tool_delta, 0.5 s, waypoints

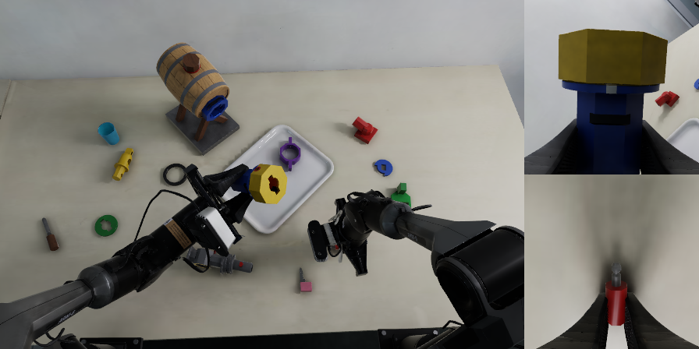R 182 844 237, 0 100 0, -19 0 98, 13. L -30 595 279, 75 1 67, 41 79 -46, 41. Camera 857, 0 90 44, 100 0 0

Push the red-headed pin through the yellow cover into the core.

R518493456495510509487 L500500500500500500487
